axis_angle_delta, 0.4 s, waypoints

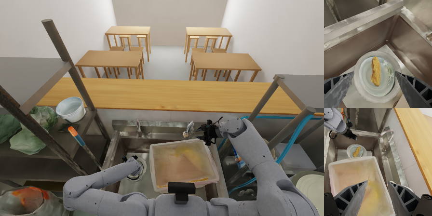R 373 -112 754, 37 58 -73, 93 -18 32, 33. L 343 350 366, 42 36 -83, 78 -61 14, 69. Camera -112 74 1457, 70 3 -71, 4 -100 0

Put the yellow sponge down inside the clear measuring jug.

done
